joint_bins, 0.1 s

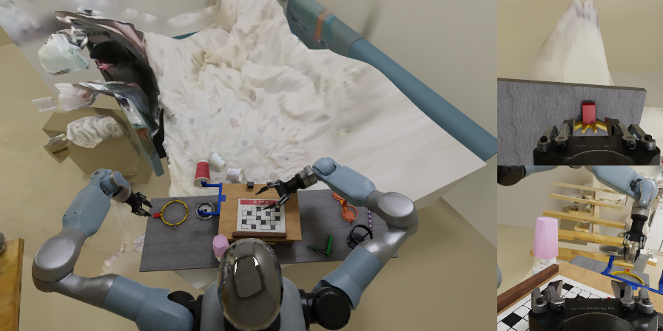R joints -134 -41 83 82 86 31 -74, 420 -59 262, -32 92 -25, 92 36 14, 69. L joints -76 -28 124 -78 139 -1 -70, 466 439 133, 3 -27 -96, 100 9 0, 43. Camera -92 0 1296, 56 -2 -83, -5 -100 -2

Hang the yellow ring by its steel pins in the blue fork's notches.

128 128 128 128 128 128 128 170 129 128 128 128 128 128 128 109
